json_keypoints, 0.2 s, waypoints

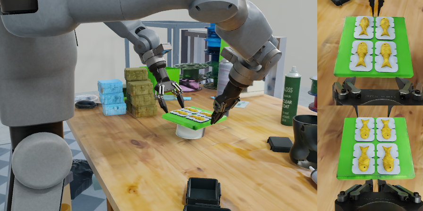R 539 -58 71, -14 49 -86, 96 26 0, 10. L 488 116 67, 16 -53 -84, -96 -29 0, 81. Camera -40 -910 413, 39 88 -27, 91 -41 -1
{"right": {"points": [555.0, -116.6, 173.9, 524.3, -61.8, 70.6, 553.1, -53.8, 70.6]}, "left": {"points": [468.5, 179.4, 167.1, 439.3, 101.4, 67.1, 535.9, 131.2, 66.7]}}

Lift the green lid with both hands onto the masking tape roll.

{"right": {"points": [554.5, -115.2, 173.6, 523.6, -60.1, 70.5, 552.2, -52.1, 70.4]}, "left": {"points": [469.0, 178.3, 167.3, 440.4, 100.3, 67.4, 535.9, 129.6, 67.2]}}
